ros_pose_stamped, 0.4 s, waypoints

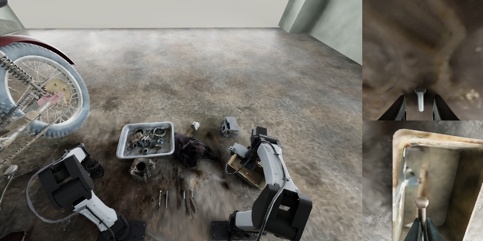R 266 -344 126, 11 -6 -99, 78 -61 12, 6. L 256 450 13, 0 0 -100, 62 78 0, 25. Camera -46 -13 825, 66 0 -75, 0 -100 0
right_pose: {position: {x: 0.2657, y: -0.3445, z: 0.1257}, orientation: {x: 0.896, y: 0.440, z: 0.038, w: 0.050}}
right_gripper: {position: 0.0057}
left_pose: {position: {x: 0.2559, y: 0.4502, z: 0.0131}, orientation: {x: -0.328, y: -0.945, z: 0.002, w: 0.001}}
left_gripper: {position: 0.0253}

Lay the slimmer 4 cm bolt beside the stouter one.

right_pose: {position: {x: 0.2369, y: -0.2758, z: 0.1139}, orientation: {x: 0.937, y: 0.347, z: 0.019, w: 0.036}}
right_gripper: {position: 0.0000}
left_pose: {position: {x: 0.2571, y: 0.4483, z: 0.0091}, orientation: {x: -0.332, y: -0.943, z: 0.005, w: 0.006}}
left_gripper: {position: 0.0249}
